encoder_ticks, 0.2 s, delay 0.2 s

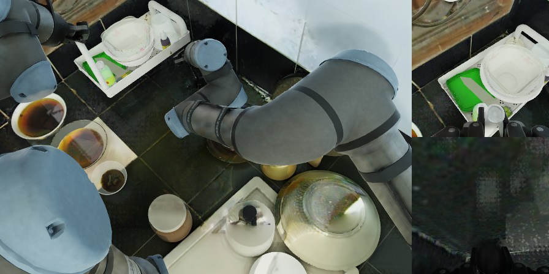R joints -48 -148 -74 -3 78 -169, 803 160 20, 65 30 -70, -42 91 0, 30. L joints -62 -92 -111 -36 73 14, 625 392 277, 57 -3 -82, 11 -99 11, 19. Camera 11 -6 887, 49 10 -87, 5 -100 -9
1498,359,1210,2011,2935,129,30,1337,998,783,1642,2882,2212,19

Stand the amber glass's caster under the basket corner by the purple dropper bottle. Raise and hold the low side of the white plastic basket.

1498,352,1211,2018,2935,129,0,1337,998,783,1642,2882,2212,0
